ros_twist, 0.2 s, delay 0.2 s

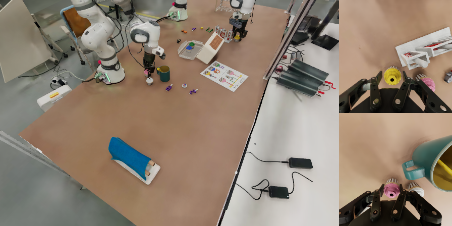R 212 -401 30, -12 -23 -97, 88 -47 0, 53. L 648 362 21, 0 0 -100, -88 48 0, 67. Camera 861 -1148 858, -32 50 -81, 86 50 -3

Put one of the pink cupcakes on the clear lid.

right_twist: {linear: {x: 0.000, y: 0.000, z: 0.000}, angular: {x: 0.00, y: 0.00, z: 0.00}}
right_gripper: {position: 0.053}
left_twist: {linear: {x: -0.007, y: 0.002, z: 0.012}, angular: {x: 0.00, y: 0.00, z: 0.00}}
left_gripper: {position: 0.052}
